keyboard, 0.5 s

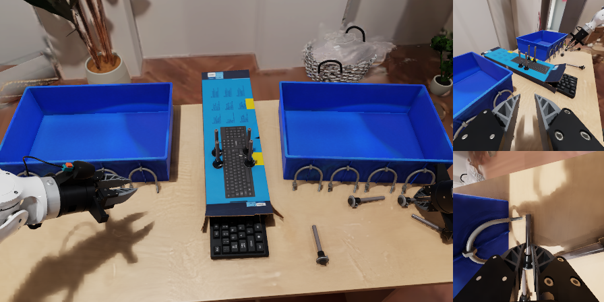R 466 777 466, -15 87 47, 8 48 -87, 11. L -206 645 418, 69 52 50, 59 0 -80, 22. Camera 796, 0 78 62, 100 0 0

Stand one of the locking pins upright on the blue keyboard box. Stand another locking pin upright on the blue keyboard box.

R> a3 r21 s12 e1 x11
